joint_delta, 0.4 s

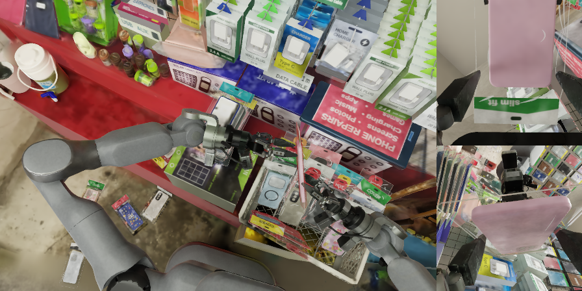R joints -109 -4 48 117 -55 5 56, 380 -110 563, 31 92 24, -59 -1 81, 82. L joints 136 37 -94 -108 44 -16 -38, 437 -64 610, 7 -100 4, 59 1 -81, 88. Camera 137 60 1392, 31 9 -95, 29 -96 0

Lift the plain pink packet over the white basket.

R498497500497501498503459 L501512496506492504506496
